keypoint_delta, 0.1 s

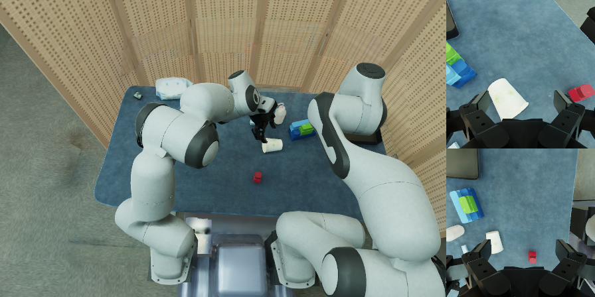R 367 802 485, 0 100 2, -4 2 -100, 85. L 209 996 609, 49 82 -31, -51 -2 -86, 85. Camera 1158, 0 88 47, 100 0 0

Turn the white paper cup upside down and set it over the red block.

R501500501502500498502499498 L521501514451512502492509483
